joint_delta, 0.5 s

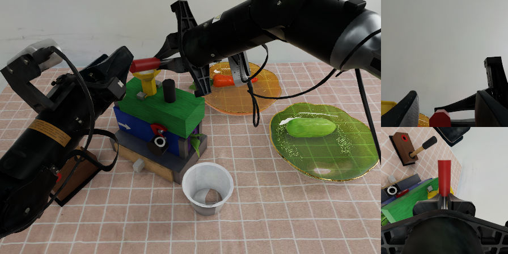R joints 32 111 -107 35 42 70, 426 71 272, 43 72 -55, 59 24 77, 9. L joints -23 74 -34 0 -47 -32, 362 133 317, 89 -41 18, -44 -75 49, 42. Camera 13 19 529, 70 1 -71, -1 -100 -3

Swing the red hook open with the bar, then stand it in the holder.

R504499463523497555491 L500500500500500500499
